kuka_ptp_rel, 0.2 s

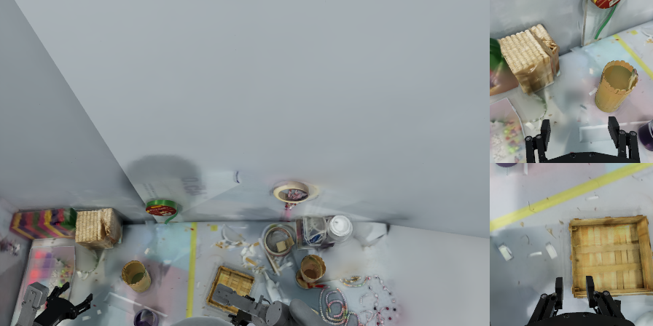R joints -9 30 -39 -131 -23 64 50, 223 -3 77, 18 51 -84, 94 -34 0, 28. L joints 44 19 -57 -118 -14 28 -68, 253 422 175, 74 -33 -59, -38 -92 3, 71. Camera 71 -50 1278, 46 2 -89, 1 -100 -2

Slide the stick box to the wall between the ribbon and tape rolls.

R: PTP_REL {A1 0.33, A2 -0.96, A3 -0.87, A4 1.48, A5 -0.29, A6 -0.10, A7 -0.43}
R: GRIP(27.0)
